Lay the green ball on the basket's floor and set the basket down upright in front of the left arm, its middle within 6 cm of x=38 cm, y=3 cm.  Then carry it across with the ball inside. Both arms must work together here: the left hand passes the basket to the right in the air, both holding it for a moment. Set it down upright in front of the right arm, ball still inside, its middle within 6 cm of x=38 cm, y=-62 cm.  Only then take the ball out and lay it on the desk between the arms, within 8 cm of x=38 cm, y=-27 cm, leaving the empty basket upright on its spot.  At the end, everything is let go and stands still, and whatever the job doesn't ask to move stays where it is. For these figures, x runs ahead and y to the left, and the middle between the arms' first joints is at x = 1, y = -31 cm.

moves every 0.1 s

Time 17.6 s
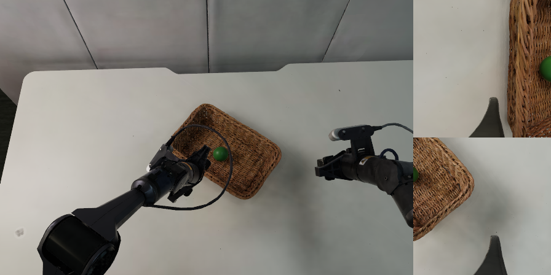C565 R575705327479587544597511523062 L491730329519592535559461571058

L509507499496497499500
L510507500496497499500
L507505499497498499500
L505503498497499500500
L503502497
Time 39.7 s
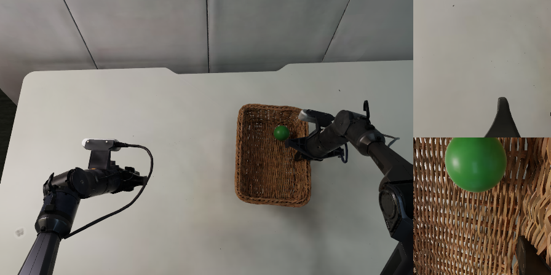C565 R564736342469595502595531495012 L450708319526586543597479485042

R537505494 L492495500505501503500
R542506493498502499490 L491495499505501503500
R533506493 L494496500504501503500
R533506492497502500490 L496497501503500502500
R536505490 L498498502503500501500
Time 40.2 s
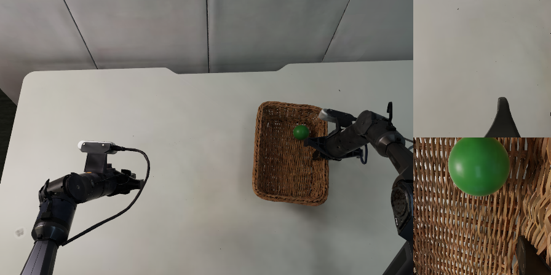C565 R577736343470595504595530492012 L449707318524586546597481484042

R542506490497501500490 L498499503503500501500
R546508489497502500490 L498499503
R545510488496502500490 L498498504
R538511488496501501490 L499498503
R533516488495500501490 L499498502
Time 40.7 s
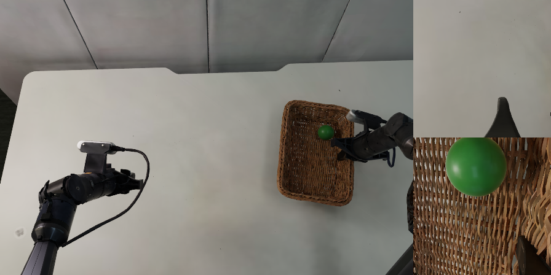C565 R595737342472596507595529487012 L448707319524585547597482484042

R528519489496499501490
R524519490496499501490
R517515491496499501490
R512515493497500501490
R509515493
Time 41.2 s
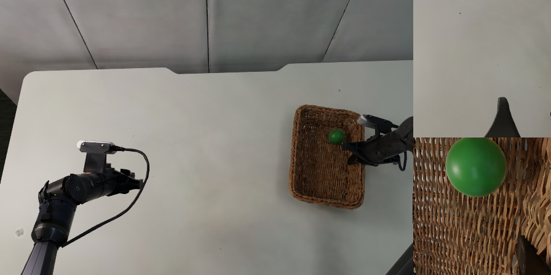C565 R603742341472596505595529487012 L448707319524585548597482484042

R508516493
R507516493497499501490
R506515493497499502490
R506515493497499502490
R506514494
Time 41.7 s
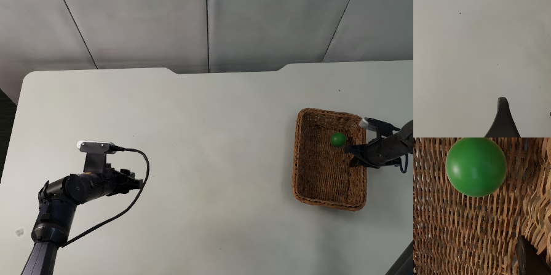C565 R605746341471596505595529487012 L448707319524585548597482484042

R506513494
R504510494
R502507494
R501506494498500501532
R501506494498500501532
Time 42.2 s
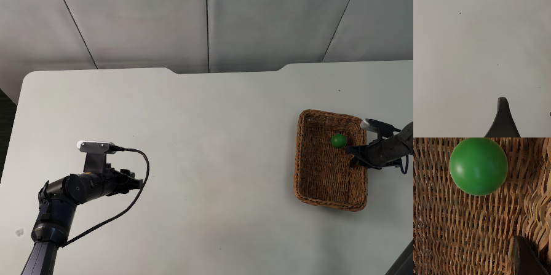C565 R606747341471596505595529487028 L448707319524585548597482484042

R501506494498500501523
R501506493
R501506493
R500506494
R499505494
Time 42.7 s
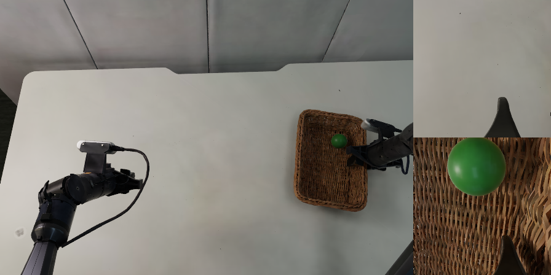C565 R607748341471595505595530487042 L448707319524585548597482484042

R499504495
R499503496
R500502498
hold
hold
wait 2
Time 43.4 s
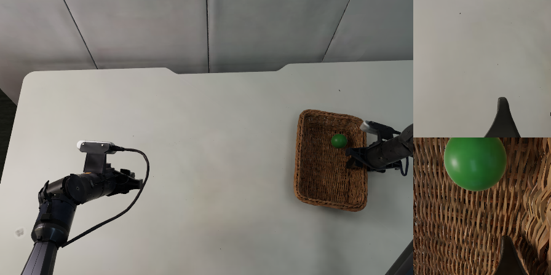C565 R606749340470595504594530486042 L448707319524585548597482484042

R502489500500500500531
R503479499500500500531
R505463499501499499517
R506450501502497498500
R504454503504494496500
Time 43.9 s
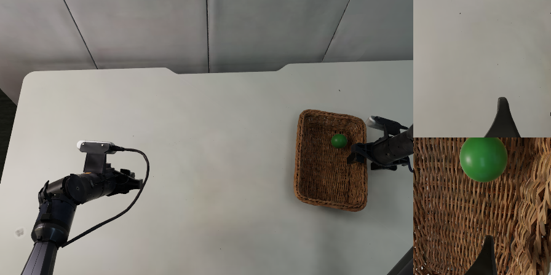C565 R607739340471596505595529489072 L448707319524585548597482484042

R501464504505491494500
R497479505507487491500
R494488507508483489500
R491493509510481488500
R492496511511481488500
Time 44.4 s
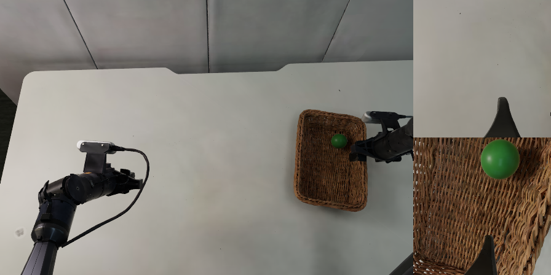C565 R606733341481598508598519509072 L448707319524585548597482484042

R493496511511481488500
R493496512511481488500
R492495512512481488500
R492495512512481488500
R492495512512481488500
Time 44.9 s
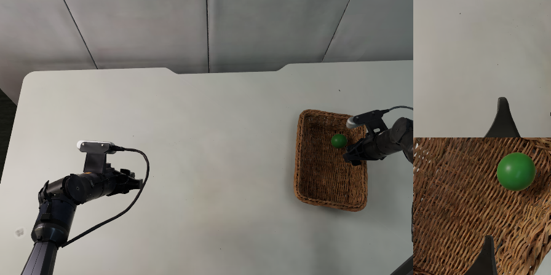C565 R603733343492598518594502535072 L448707319524585548597482484042

R492495512512480488500
R492494512512480488500
R491494512512481488500
R491494513512481488500
R491493513512481488500
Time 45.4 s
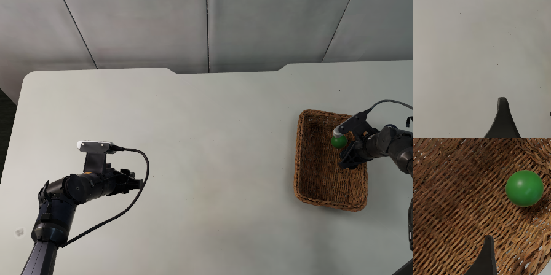C565 R600734346500595530580482557072 L448707319524585548597482484042

R494493510509487491500
R494493510509487492500
R493493510510487492500
R493493509509488492500
R492493510509487492500
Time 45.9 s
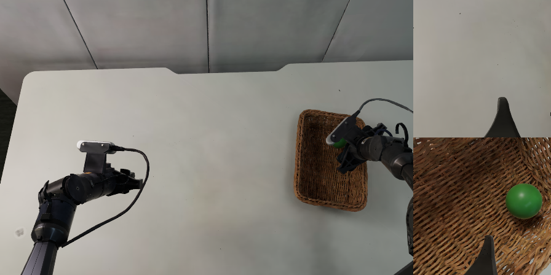C565 R598734348504592540567468568072 L448707319524585548597482484042

R492493511510485491500
R492493510509487492500
R494493508506492495500
R496492506504496498500
R497492505503498499500
